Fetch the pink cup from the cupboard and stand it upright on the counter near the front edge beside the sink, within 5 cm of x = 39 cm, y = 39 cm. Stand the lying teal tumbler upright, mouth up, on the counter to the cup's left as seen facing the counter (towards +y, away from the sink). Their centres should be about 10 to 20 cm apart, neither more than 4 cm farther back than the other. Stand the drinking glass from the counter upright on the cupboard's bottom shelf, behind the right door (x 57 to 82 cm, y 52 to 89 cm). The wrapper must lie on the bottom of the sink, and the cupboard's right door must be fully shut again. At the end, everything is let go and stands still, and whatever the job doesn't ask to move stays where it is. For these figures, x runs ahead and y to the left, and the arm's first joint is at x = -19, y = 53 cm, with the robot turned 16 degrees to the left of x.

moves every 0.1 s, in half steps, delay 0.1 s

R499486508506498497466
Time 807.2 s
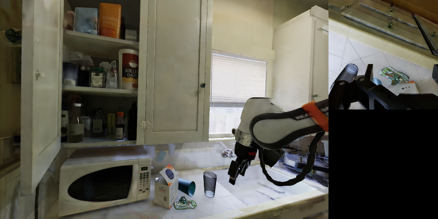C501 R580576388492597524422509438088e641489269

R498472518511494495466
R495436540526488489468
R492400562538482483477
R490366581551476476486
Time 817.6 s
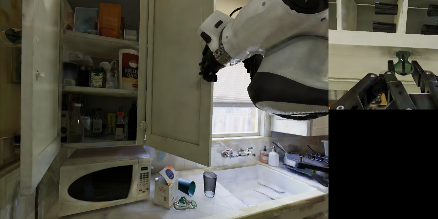C501 R537462377490499599505600501031e621507239

R453500458497504512490
R468500470497504512490
R478500479499504512490
R490500487499502512490
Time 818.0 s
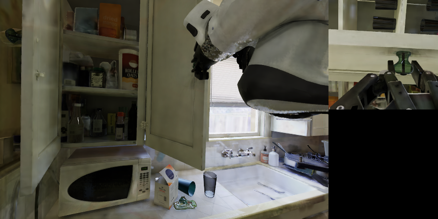C501 R529462371491500600505600501031e619508239

R497500494499502512490
R500500496499502512490
R500500496499502512490
R502500496499502512490
R502500496499500512490
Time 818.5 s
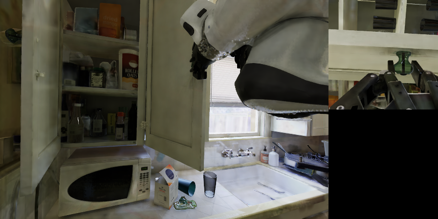C501 R527462370492499600505600501031e618508239

R502500498499500510490
R502500498499500510490
R502500498499500510490
R502500498499500508490
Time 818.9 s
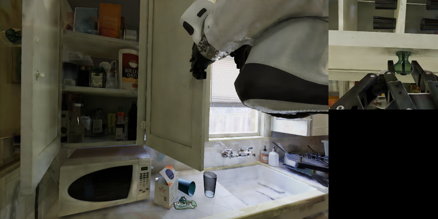C501 R527462370492499600504600501032e618508239

R502500498499500508490
R502500498499500508490
R502500498499500506490
R502500496499500506540
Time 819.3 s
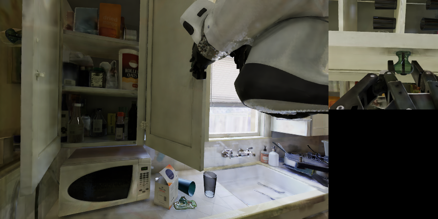C501 R527462370492499600503600501032e618508239

R502500496499500506540
R502500496499500506540
R502498496500500502540
R506496481500500500540
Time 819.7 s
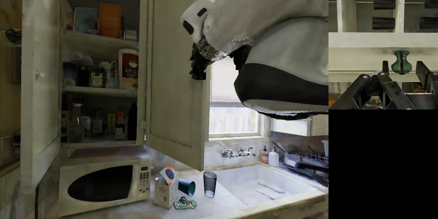C501 R527463370492500600500600500051e619508239

R506496467500500500533
R509496443500500498524
R512496423500500496516
R529502431501498490507
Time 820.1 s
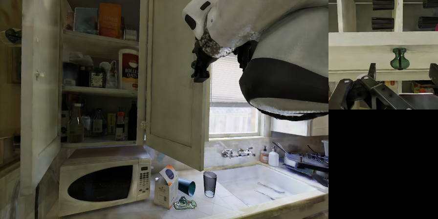C501 R528463365492501600498600499084e622510238

R547508447502496482500
R586524493504492468500
R619538531503490458500
R645548564504486450500
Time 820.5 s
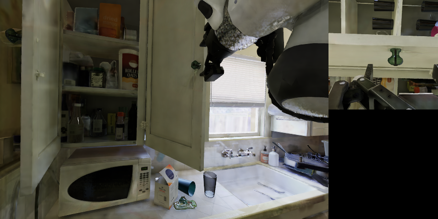C501 R534464357492501600506600500088e631514235

R649556583505480444500
R637568598506478438500
R622578608504476434500
R590590618503474428500
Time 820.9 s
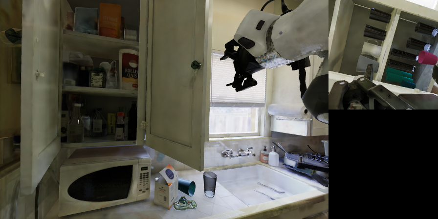C501 R557470370487503599531595501088e646517238

R565596627501474424500
R530602635500474419500
R500606643496474417500
R469608651494474417500
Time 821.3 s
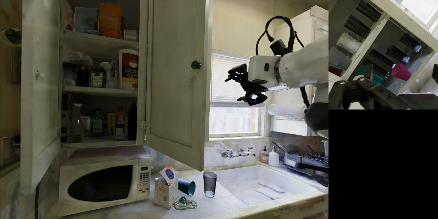C501 R571483389481510598562578505088e653513244

R452608657492476418500
R436602661494476423500
R427596664497476427500
R415596665498476433500
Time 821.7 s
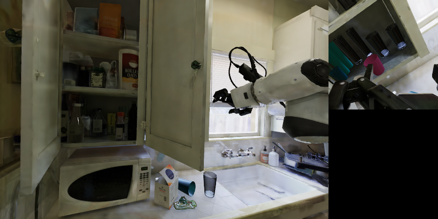C501 R567499408479522595587549508088e646498258

R407598662500474439500
R390598654502474450500
R377598646503472458500
R366596634506470468500
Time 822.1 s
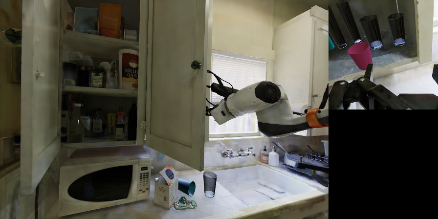C501 R556513429479527594597521516088e631483279

R359596628505470474500
R363588614506470481500
R370582603506472485500
R392570587506476487500
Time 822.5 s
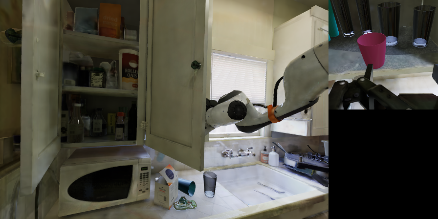C501 R538526445471526592596507528088e620479303

R412562576503480488500
R436548559501486490500
R454536543501488492500
R474526527501492492500
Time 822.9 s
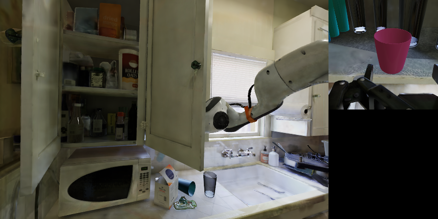C501 R526534455465525590593503536088e611481317

R488518517501492494500
R495514507499494494500
R500512504499494496500
R500514502497496496500
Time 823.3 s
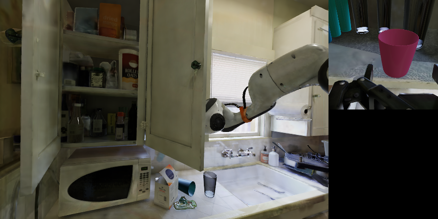C501 R523534457464524590593502537088e609482321

R500516502497496494500
R500518502497496496500
R498514500497496496500
R498508500
